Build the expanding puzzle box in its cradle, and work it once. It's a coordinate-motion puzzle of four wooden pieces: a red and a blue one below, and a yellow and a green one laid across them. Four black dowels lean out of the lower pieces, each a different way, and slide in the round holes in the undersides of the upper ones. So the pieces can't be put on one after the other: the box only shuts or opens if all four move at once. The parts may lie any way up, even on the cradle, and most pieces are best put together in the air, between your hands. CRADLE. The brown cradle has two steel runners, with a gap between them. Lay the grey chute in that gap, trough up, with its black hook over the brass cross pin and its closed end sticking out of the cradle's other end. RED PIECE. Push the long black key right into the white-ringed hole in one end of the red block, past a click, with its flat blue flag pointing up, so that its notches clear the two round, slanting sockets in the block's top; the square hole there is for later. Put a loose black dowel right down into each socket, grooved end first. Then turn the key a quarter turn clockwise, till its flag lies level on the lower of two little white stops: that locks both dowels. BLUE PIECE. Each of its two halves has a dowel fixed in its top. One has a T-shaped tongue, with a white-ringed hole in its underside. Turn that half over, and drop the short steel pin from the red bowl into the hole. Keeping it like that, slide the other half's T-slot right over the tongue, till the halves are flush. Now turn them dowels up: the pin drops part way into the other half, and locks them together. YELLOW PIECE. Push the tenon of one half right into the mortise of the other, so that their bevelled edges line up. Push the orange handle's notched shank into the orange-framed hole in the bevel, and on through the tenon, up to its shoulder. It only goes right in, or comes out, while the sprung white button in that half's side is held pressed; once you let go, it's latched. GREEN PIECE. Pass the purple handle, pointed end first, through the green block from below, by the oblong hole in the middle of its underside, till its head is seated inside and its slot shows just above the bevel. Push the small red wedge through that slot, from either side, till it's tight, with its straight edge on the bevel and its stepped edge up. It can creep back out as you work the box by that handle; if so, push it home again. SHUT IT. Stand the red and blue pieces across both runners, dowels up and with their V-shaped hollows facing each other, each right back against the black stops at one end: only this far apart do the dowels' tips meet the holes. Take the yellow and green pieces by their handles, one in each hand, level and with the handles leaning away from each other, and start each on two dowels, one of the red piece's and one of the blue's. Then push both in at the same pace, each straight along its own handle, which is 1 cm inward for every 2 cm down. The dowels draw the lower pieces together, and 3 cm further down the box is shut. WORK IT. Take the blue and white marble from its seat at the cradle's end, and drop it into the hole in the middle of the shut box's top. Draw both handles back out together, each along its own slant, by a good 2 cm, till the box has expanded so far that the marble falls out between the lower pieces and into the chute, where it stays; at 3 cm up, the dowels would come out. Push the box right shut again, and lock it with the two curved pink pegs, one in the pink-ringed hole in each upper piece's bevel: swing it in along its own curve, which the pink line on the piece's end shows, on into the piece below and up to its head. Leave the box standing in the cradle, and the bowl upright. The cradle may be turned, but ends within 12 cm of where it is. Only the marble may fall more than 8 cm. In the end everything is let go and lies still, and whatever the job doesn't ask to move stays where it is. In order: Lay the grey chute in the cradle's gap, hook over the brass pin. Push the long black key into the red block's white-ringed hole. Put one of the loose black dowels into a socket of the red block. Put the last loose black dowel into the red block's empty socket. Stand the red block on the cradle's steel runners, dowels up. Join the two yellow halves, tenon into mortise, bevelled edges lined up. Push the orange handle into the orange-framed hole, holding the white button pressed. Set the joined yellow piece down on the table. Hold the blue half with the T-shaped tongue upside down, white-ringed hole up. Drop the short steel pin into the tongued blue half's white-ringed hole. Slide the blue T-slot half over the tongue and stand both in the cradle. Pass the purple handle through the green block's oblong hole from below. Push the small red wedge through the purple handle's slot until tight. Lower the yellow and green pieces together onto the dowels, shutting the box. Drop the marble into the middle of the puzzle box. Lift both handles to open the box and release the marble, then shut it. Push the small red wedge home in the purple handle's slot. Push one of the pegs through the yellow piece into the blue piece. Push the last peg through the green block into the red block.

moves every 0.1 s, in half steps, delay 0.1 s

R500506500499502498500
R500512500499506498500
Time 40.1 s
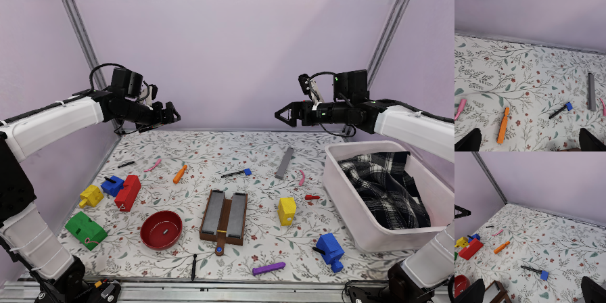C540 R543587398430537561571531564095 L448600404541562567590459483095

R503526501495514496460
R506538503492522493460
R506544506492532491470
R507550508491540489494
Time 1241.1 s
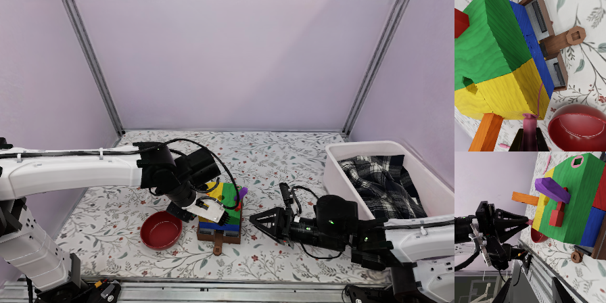C540 R515622326410524537535591525039 L477629340514594531454534418013

L457530485492496523490
L454534482491498525490
L448538481490498526490
L448538481490498526490
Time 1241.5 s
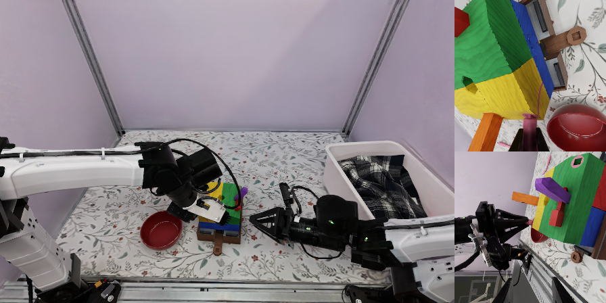C540 R515622326410524537535591525039 L477629340513594531455533417013

L443542479487498530490
L437544478485498531490
L433548478485498534490
L427550476483496535490
L426552475483498535490
L422554470480498539490
L416556469477500540490
L411560467476500543490
L411560467476500543490
L407562465474502549490
L401564462475502553490
L397566459474504556490
L500500500500500500490
hold
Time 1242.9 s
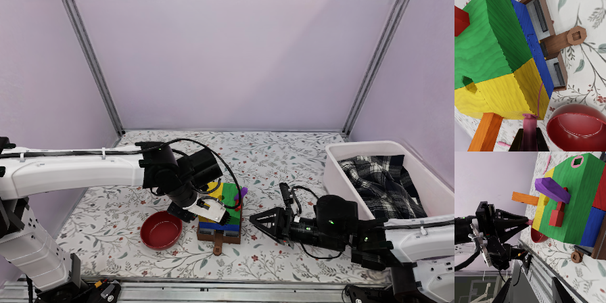C540 R515622326410524537535591525039 L477629340512594531456533417013

hold
L493504499
L493504499499500503514
L493504499499500503514
L493504499499500503513
L494504501
L496502500
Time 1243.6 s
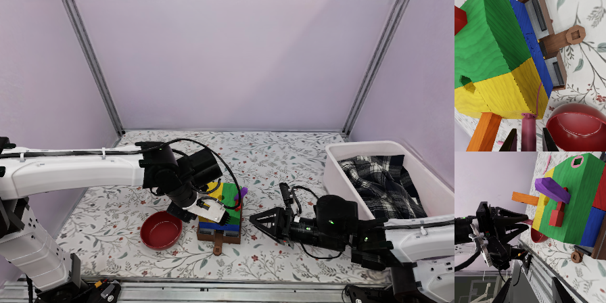C540 R515622326410524537535591525039 L477629340512594531456533417026

L497502502
L497502502
L497502502
L497502502
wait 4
L496496497
L497490495
L495472491
L493454488
L492426493501498497500
L491404496501496493500
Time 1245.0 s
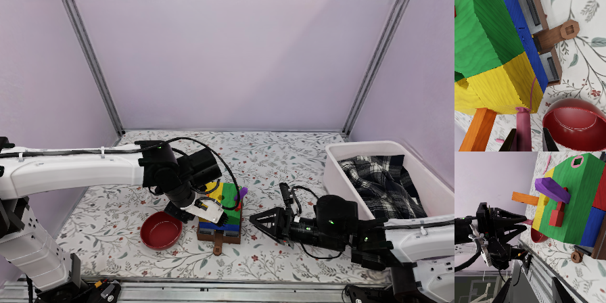C540 R515622326410524537535591525039 L475629339509595529455530416026

L475406509499488489500
L457418522497482486500
L439448539492474482500
L433470551490470478500
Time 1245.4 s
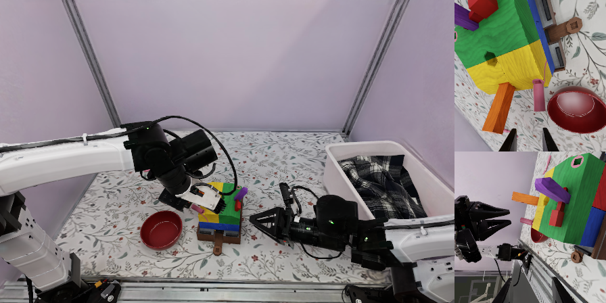C540 R515622326410524537535591525039 L472618341510595530459532414026

L446484544492476477500
L450504542490478478500
L457514542491480475500
L456518552492478473500
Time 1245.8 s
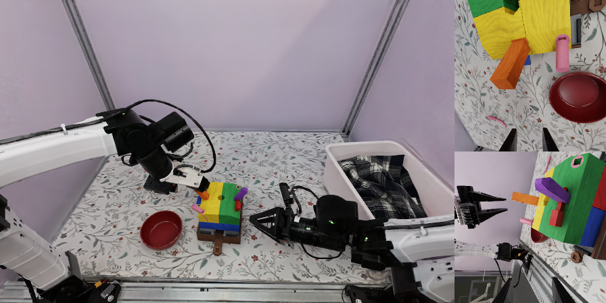C540 R515622326410524537535591525039 L461617349511595528477530407026

L455516559492478470500
L460512559496480468500
L462512560496480468500
L462512560498480467500
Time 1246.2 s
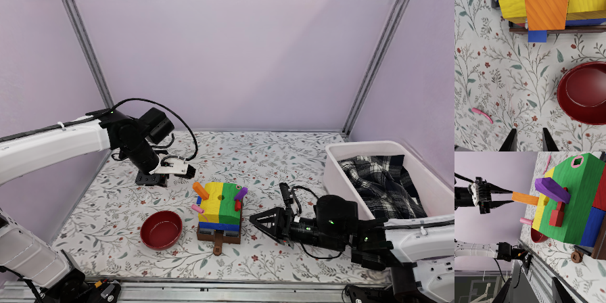C540 R515622326410524537535591525039 L450622359515596524495525403026

L463510562498480467500
L463514564496480468500
L463518564497480470500
L463526564495480471500
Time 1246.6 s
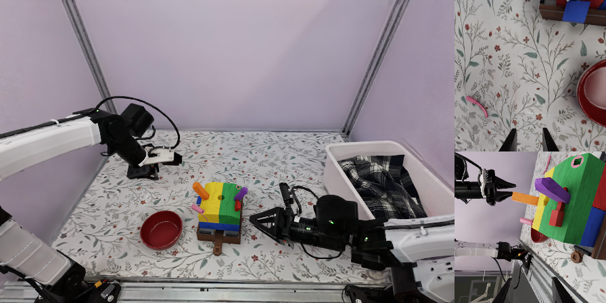C540 R515622326410524537535591525039 L440625368522594525513522403026

L461528565493480472500
L461526565495480471500
L460524568495480471500
L462516572499480469500
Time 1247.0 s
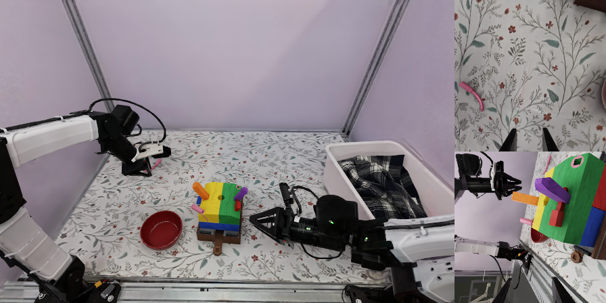C540 R515622326410524537535591525039 L430631377527594523530515406026

L462508576500478468500
L462500583503478469500
L461496586504476470500
L459498587503474469500
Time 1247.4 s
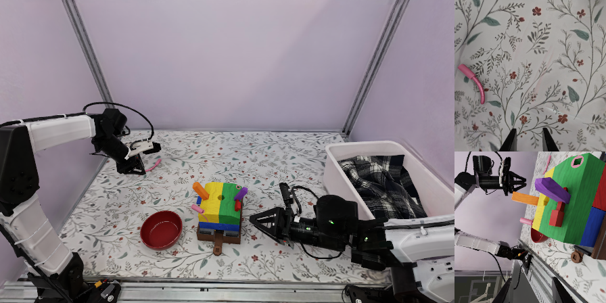C540 R515622326410524537535591525039 L420637385533592522543506410026

L460502584501474469500
L462502579501474469500
L472504573503476473500
L482504565504480475500
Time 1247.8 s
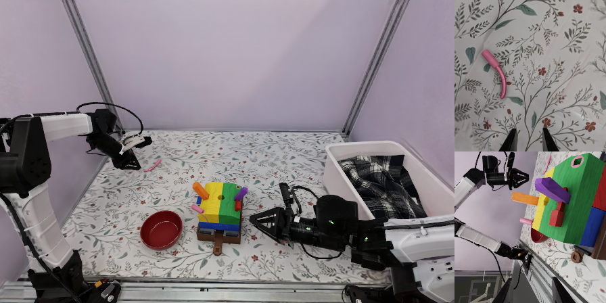C540 R515622326410524537535591525039 L412641394537590523555499416026

L492502559506484478500
L495496553507488480500
L500494546506490483500
L503490542507492484500
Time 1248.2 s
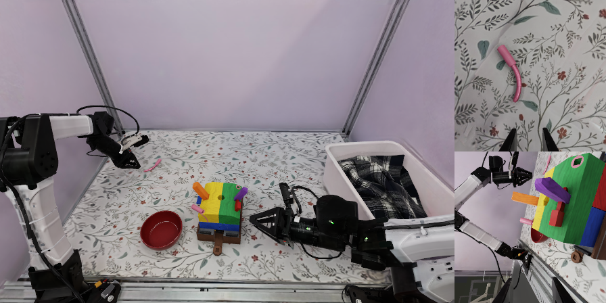C540 R515622326410524537535591525039 L409646400540588524562493422026

L505492538508494486500
L506492536508494486500
L504490532509496488500
L509488532509496488500
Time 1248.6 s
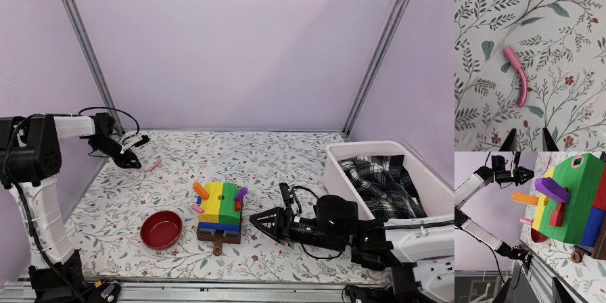C540 R515622326410524537535591525039 L408649403542587525564491424026

L512488530510498490500
L516486528510500490500
L515484526510500490500
L513484523509500491500
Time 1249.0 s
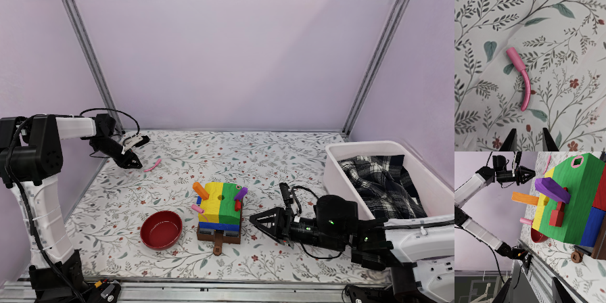C540 R515622326410524537535591525039 L408650404542587526565491425026

L512482521509500491500
L513482520509500491500
L511482519509500491500
L512482518508500489500
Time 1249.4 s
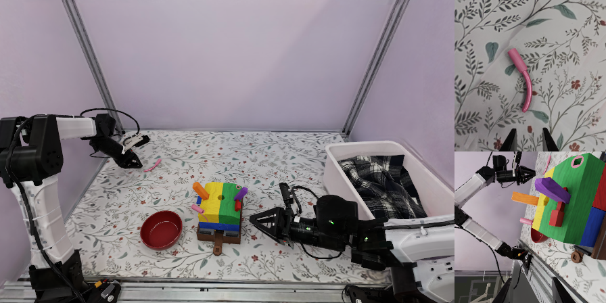C540 R515622326410524537535591525039 L408650405542587527565492425026

L512484518506500490500
L512484518506500490500
L512484516506502490500
L512482516507502492500
L512480518509502491500
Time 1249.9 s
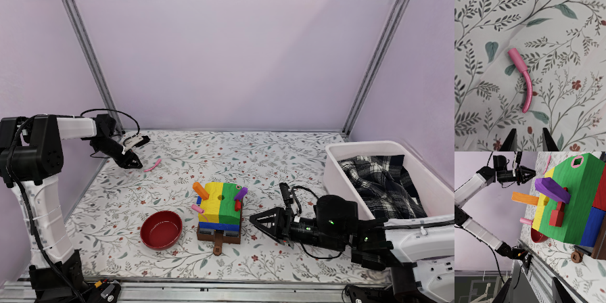C540 R515622326410524537535591525039 L408651405542587526566491425026

L512478518509502491500
L512478518509502491500
L512478518509502491500
L512478518509502491500
L512478518509502491500
L510482517507500492500
L507486512506500494500
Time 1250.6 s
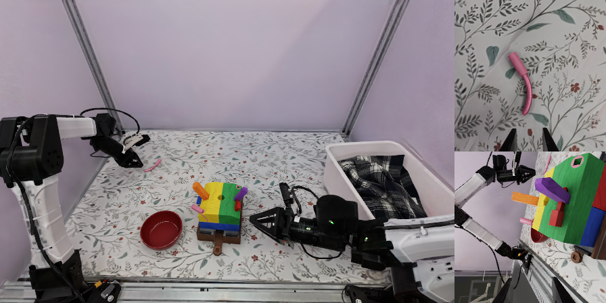C540 R515622326410524537535591525039 L409649406544586528565491425026

L504494507
L502498503
hold
L503500501
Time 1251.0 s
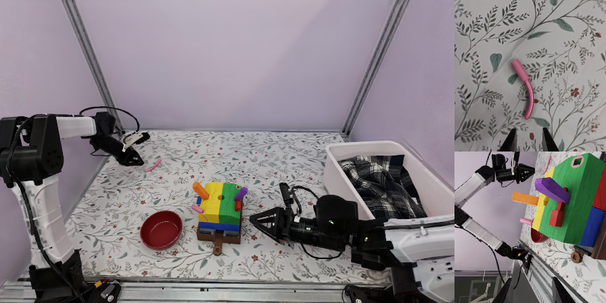C540 R515622326410524537535591525039 L409648407545584529565491424026

L508500502501500497500
L511500503
L510500501
L509500500
L509502500
L509502500
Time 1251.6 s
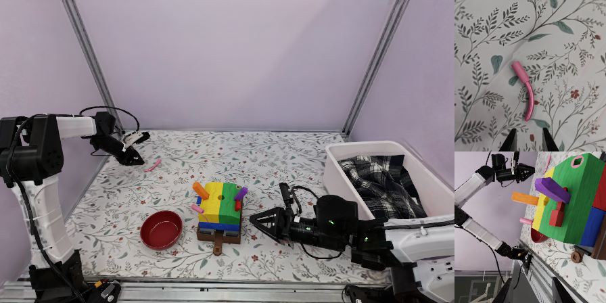C540 R515622326410524537535591525039 L410648407546584530565491424026

L509502500
L508502498
L506502499
L506502499
L506502499
L506502499
L506502499
L506502499
L506502499
L503502498
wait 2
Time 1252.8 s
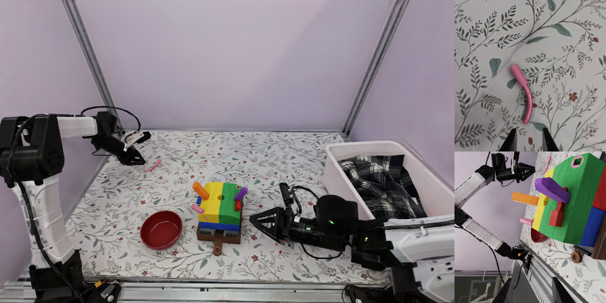C540 R515622326410524537535591525039 L411648408546584530565491424026

L499504498
hold
L498502497
L498502497
L498504497
L498504497
L498504497
L498502497
L499504498
L498502497
L501508497
L502512499
L506522503499498498500
L512534505
L517544506
L518550504
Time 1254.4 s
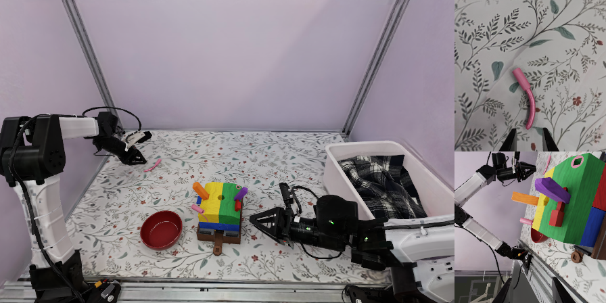C540 R515622326410524537535591525039 L412649410546583531565492424026

L514546501
L512540500
L509534500
L508532498
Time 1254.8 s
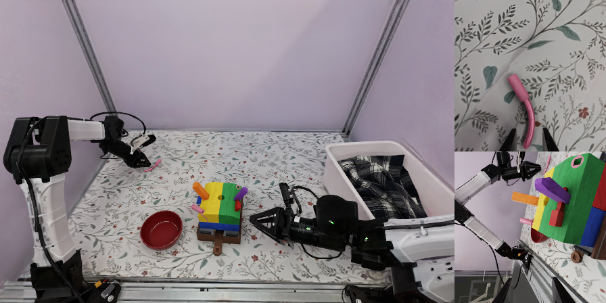C540 R515622326410524537535591525039 L414654411547583531565491424026

L507532496
L506532494
L506532494
L502528492
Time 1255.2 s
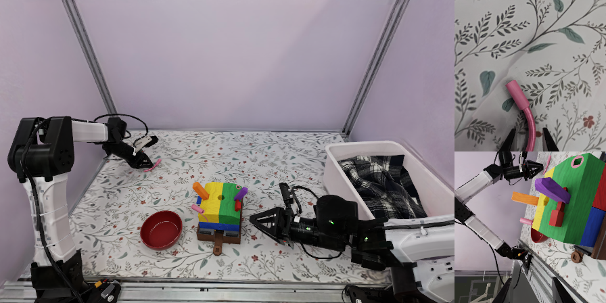C540 R515622326410524537535591525039 L416656412548582531565492424026

L501526490
L499524489
L499522489
L498522488
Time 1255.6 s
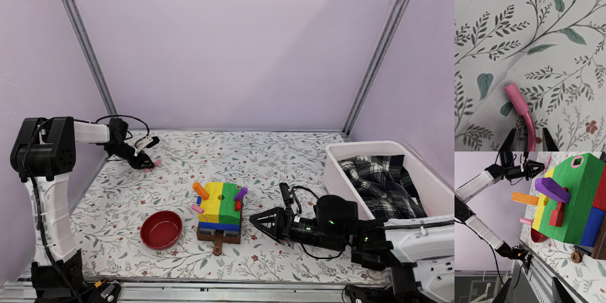C540 R515622326410524537535591525039 L417657413548582532565492424026

L498520488
L498520488
L498520488
L498520488
L498518488
L495518487
L496516489
L497514490
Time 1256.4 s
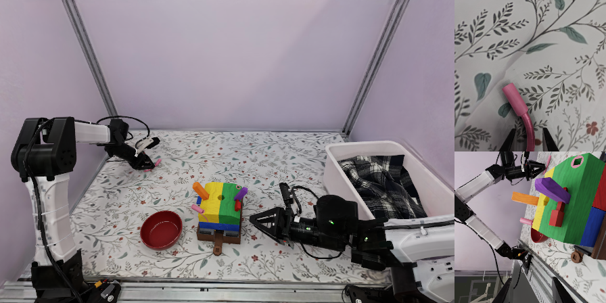C540 R515622326410524537535591525039 L417658413548582531565491424026

L497514490
L495514491
L495514491
L495514491
L495514491
L495512491
L495512491
L496510493
L496510493
L496510493
L496510493
L495508496
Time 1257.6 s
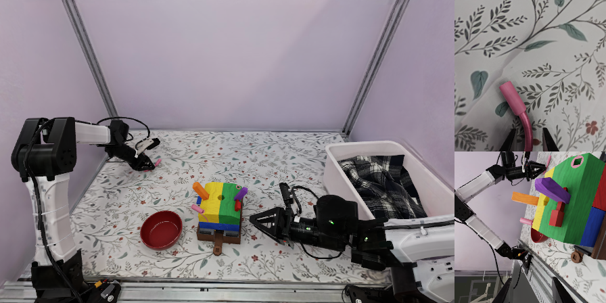C540 R515622326410524537535591525039 L417659412548582530565490424026

L495506498
L495504498
L495504498
L495504498499500503475
L495504498499500503475
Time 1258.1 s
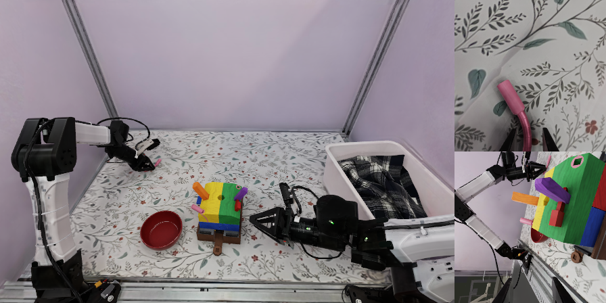C540 R515622326410524537535591525039 L417660412548583530565490424020

L495504498499500503487
L495508496
L495506496
L495506496
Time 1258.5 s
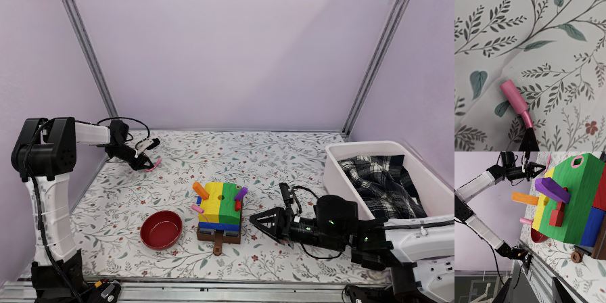C540 R515622326410524537535591525039 L417659412548582531565490424000

L495506496
L495506496
L495506496
L495506496
L495506496
L495506496
L495506496
L495506496
L495506496
L498506497
L498504497
L498504497
L498504497
L498504497
L498504497
L498504497
L499504498
L497504499
L497504499
L497504499
L497504499
L497504499
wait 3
L499500498
L499496498
L499494498500498500514
L497492499500498500512
L499492498500498500526
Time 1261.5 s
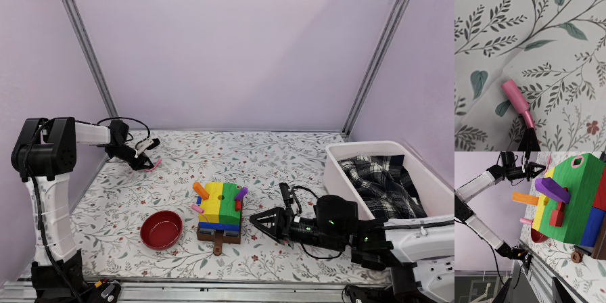C540 R515622326410524537535591525039 L417659412547583531565491424007

L501490497499500498515
L503490498499500498510
L508484502503502494500
L510480506506502494500
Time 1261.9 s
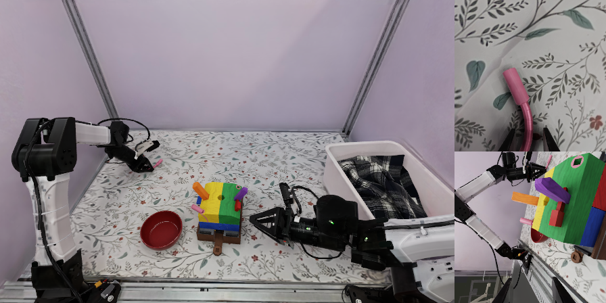C540 R515622326410524537535591525039 L415661411545585529566491425027

L508480507505502493500
L510480506505502493500
L508480507505500493500
L510480506505502493500
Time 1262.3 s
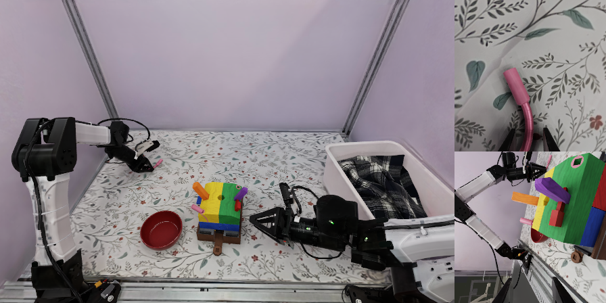C540 R515622326410524537535591525039 L415661411545585529565491425027

L510480506505502493500
L510480506505502493500
L510480506505502493500
L510480506505502493500
L510480506503500494500
L510482506503502494500
L510482506503502494500
L510482506503500494500
L510482506503500494500
L510482506503500494500
L507482505504500495500
L508482507504500495500
L507482505504500495500
L507482505503500494500
L507482505504500495500
L507482505504500495500
L507482505504500495500
L507482505504500495500
L507482505504500495500
L507482505504500495500
L506482506504500495500
L504484507505500497500
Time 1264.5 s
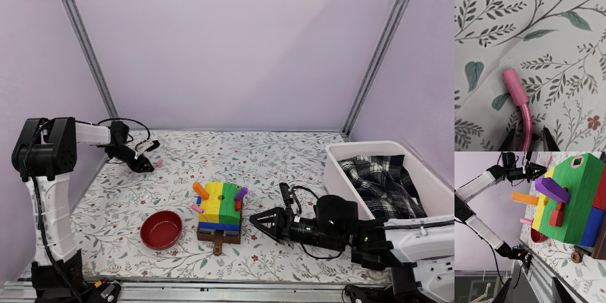C540 R515622326410524537535591525039 L416661410546584528565490425027

L504484507
L501486506
L501486506
L498488508504506500500
L495488507504510500500
L496492509504516500495
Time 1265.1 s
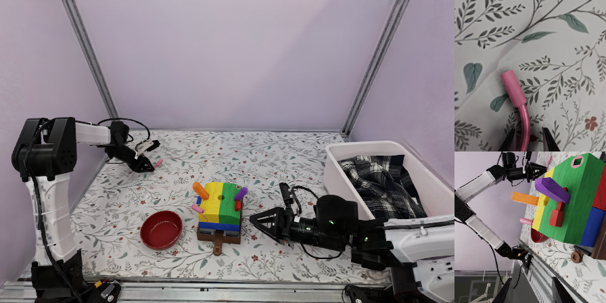C540 R515622326410524537535591525039 L416661410547584528565489425027

L496496514507522501495
L494502515507520501500
L493514508503514501500
L493520504501510502500
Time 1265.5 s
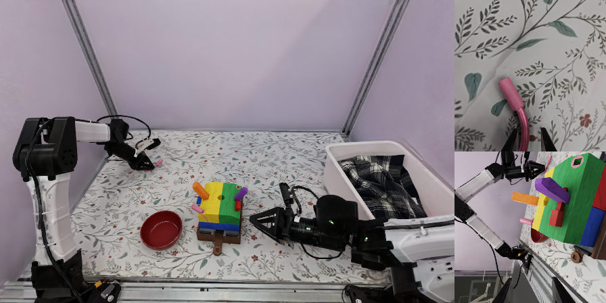C540 R515622326410524537535591525039 L417659411549583526559490420023

L493516508503506501500
L492514511
L492514511
L492514511
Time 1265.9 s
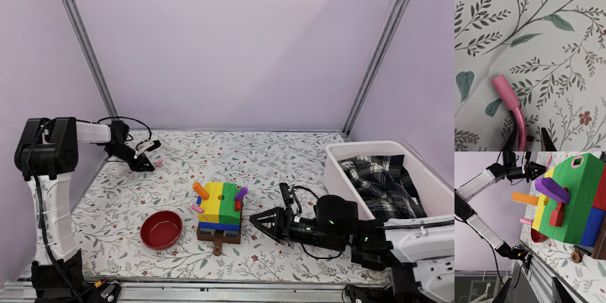C540 R515622326410524537535591525039 L417660410550583524557490419023

L491516512
L491516512
L491516512
L491514512
L492512514
L493510513
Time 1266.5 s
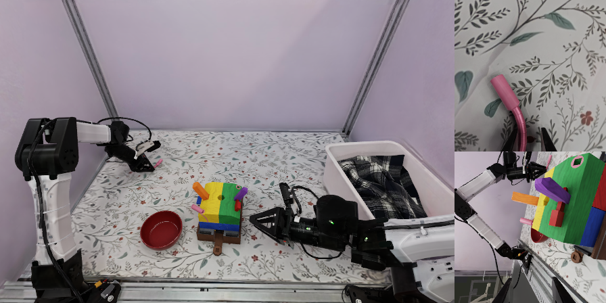C540 R515622326410524537535591525039 L417661410550583524557489418023

L494506510
L496506509
L495508507
L495506507
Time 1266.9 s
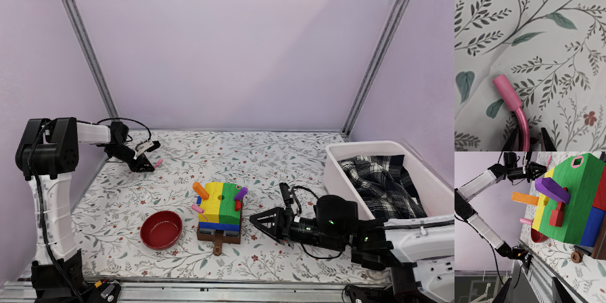C540 R515622326410524537535591525039 L417661411551583524556490418023

L495506507
L495506507
L495506507
L495506507
L495506507
L495506507
L495506507
L496506505
L496506500
L496506500
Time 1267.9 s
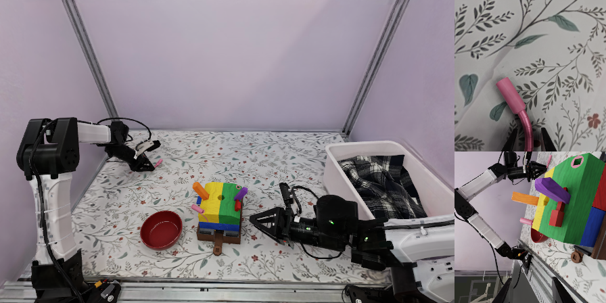C540 R515622326410524537535591525039 L417661412551582525556490418023

L495506498
L495506498
L495506498
L495506498
L495506498
L495506498
L495506498497498504478
L496506497497498504478
L498506497497500502490
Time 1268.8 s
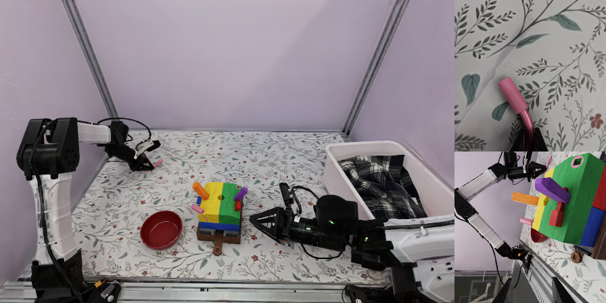C540 R515622326410524537535591525039 L416661412551582526556491418011

L500504496497500502494
L500506496497500502494
L500504496497500502494
L500504496
L500504496
L500504496
L500504496
L500506496
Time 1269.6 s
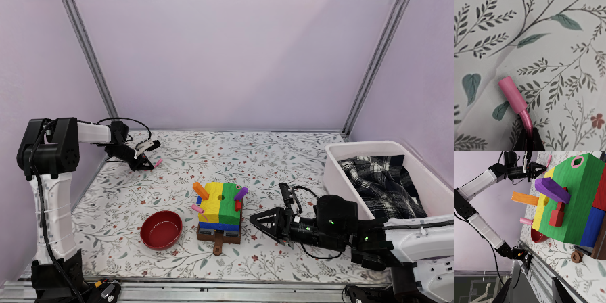C540 R515622326410524537535591525039 L416661412551582526556491418008

L500506496
L500504496
L500504496
L500504496
L500504496
L500504496
L500504496
L500504496
L500504496
L500504496
L500504496
L500504496
L500504496
L498504497
L498504497
L498504497
L501504497
L501504497
L501502497
L498504497
R500500500504500500500 L498496497
R500498500506498499500 L498490497
R500496500516496496516 L500470496
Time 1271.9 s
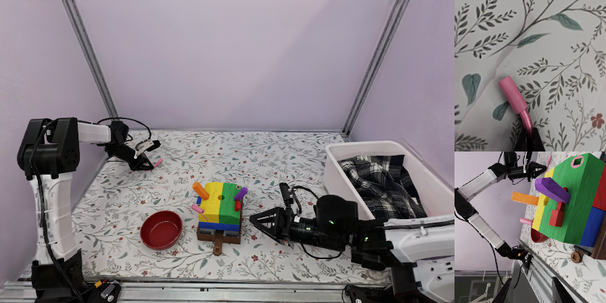C540 R515622326410524537535590525039 L416661412550583525556491418008

R500494500524494494516 L499452494
R500490500534492490510 L513428490502502499494
R499488503540490489500 L529402486506504494494
R499488503535492492500 L532400491510504494494
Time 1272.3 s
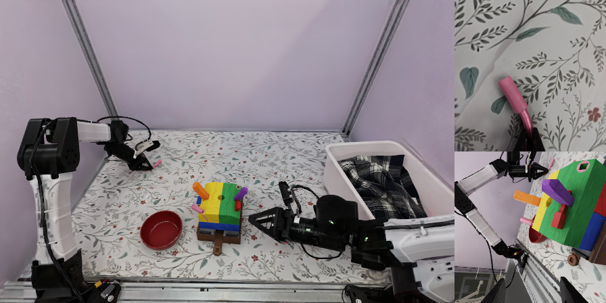C540 R515622326410524536537586534054 L415661410548585522557489418008

R499484503535490492500 L549382493517506490494
R497482499537488493500 L562374493521508488494
R496480497537488493500 L568380487520508487494
R496478497537488493500 L577386478518508483494
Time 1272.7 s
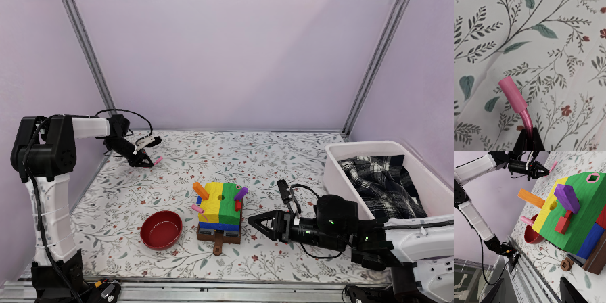C540 R515621326410524536540578548054 L420652408548585522554490417008

R496476497537488493500 L583396468515510482494
R496474497538488495500 L588404457513510479494
R495476498530490497500 L575418465512508480494
R495478498529490495500 L576418464509510479494
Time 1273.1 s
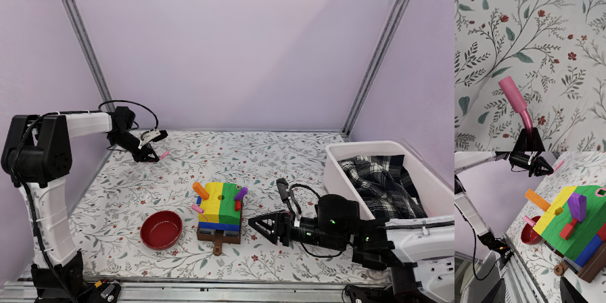C540 R515620326410523536541569560054 L428643405550583523551493414008

R495476498532488496500 L578416463508512477494
R495474498534488495500 L589412455507516476494
R495474498529490498500 L580416458508514477494
R493472499530490497500 L578414452505516476494
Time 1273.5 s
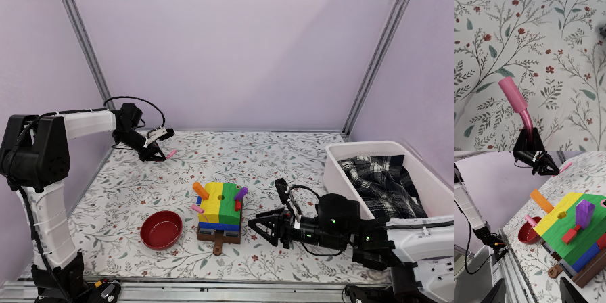C540 R515620325409523535541558570054 L436638401553582521547493412008

R493472499532488496500 L578416447502518478494
R493470499534488495500 L585418439499520478494
R493470499529490498500 L576422448501518477494
R493470499530488497500 L577408450502518476494
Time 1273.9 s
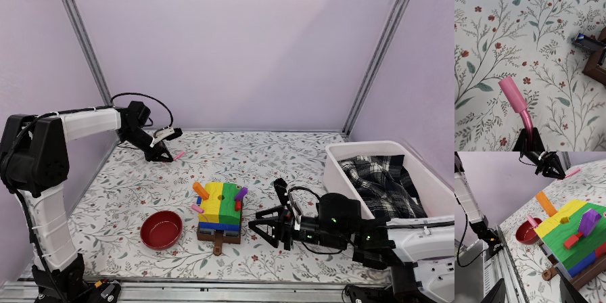C540 R515619325408522534540546579054 L447634394557581514538489408008

R493472499531488494500 L575400449502518476494
R493472499534488495500 L582392442502520476494
R492472498528490496500 L575400449505518476494
R492476498529490495500 L571402442502520476494
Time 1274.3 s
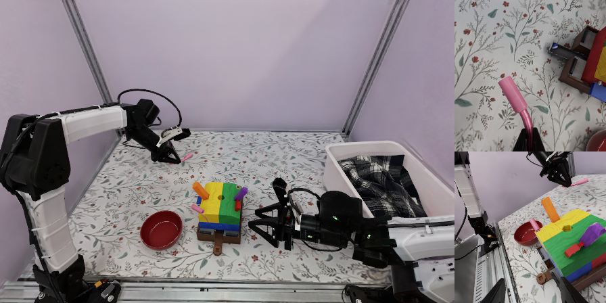C540 R514617325408520532538534586054 L456629387560580506530485406008

R492476498531488494500 L566402438501520477494
R492474498533488493500 L573398429498522476494
R495476498527490494500 L565404436501518477494
R495476498528490493500 L562402431498518476494
